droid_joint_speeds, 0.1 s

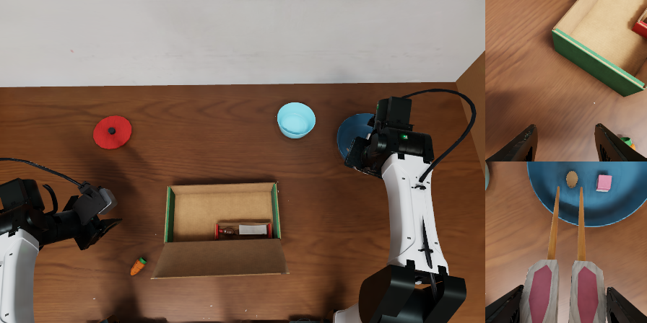R joints -11 100 93 -63 4 12, 388 -341 190, 30 -14 -94, -41 -91 0, 53. L joints 24 79 59 -61 40 75, 273 261 161, 38 -52 -76, -80 -59 1, 39. Camera 78 -32 896, 41 -2 -91, -2 -100 1

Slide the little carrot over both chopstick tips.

[0.01, 0.00, -0.07, 0.02, 0.01, 0.02, 0.43, 0.00, 0.00, 0.00, 0.00, 0.00, 0.00, 0.57]
